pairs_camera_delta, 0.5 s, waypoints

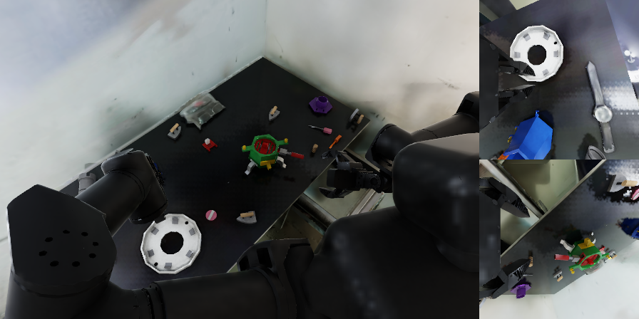R 262 43 864, -46 -4 89, 6 -100 -2, 94. L -234 157 760, 0 56 83, -48 -73 49, 23. Camera 767, 1 -56 -83

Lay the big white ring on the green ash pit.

R: position x=+0 y=+0 z=+0 | L: position x=+0 y=+15 z=+24 rotation rx=+0.3 ry=+0.2 rz=+0.2 grip=+1
